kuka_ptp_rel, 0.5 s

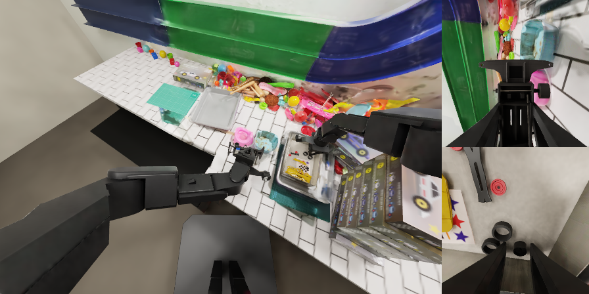R joints -57 35 102 -33 -30 49 19, 564 -424 19, -2 -9 -100, 96 -26 1, 29. L joints 32 -13 -92 82 -40 11 -50, 498 -87 123, 86 -42 -31, -31 7 -95, 35. Torso joints 20. Base. Camera 222 28 645, 50 1 -87, 1 -100 0

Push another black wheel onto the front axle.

R: PTP_REL {A1 0.01, A2 -0.12, A3 0.04, A4 0.30, A5 0.03, A6 -0.14, A7 -0.12}
R: GRIP(0.0)
L: GRIP(0.0)
